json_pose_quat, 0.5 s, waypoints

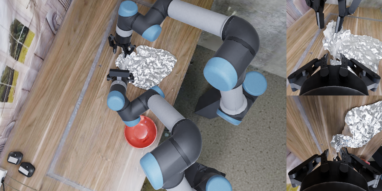R 638 -186 137, 4 42 -91, -100 8 0, 43. L 604 -115 67, 19 -62 -76, -96 -28 -1, 43. Camera 383 168 1511, 5 -14 -99, -93 -36 0
{"right": {"position": [0.638, -0.186, 0.137], "rotation": [0.159, -0.663, 0.718, 0.145], "gripper": 0.043}, "left": {"position": [0.604, -0.115, 0.067], "rotation": [0.201, 0.751, -0.563, 0.279], "gripper": 0.043}}

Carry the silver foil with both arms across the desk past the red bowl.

{"right": {"position": [0.637, -0.183, 0.130], "rotation": [0.159, -0.661, 0.718, 0.147]}, "left": {"position": [0.607, -0.119, 0.065], "rotation": [0.202, 0.753, -0.559, 0.283]}}
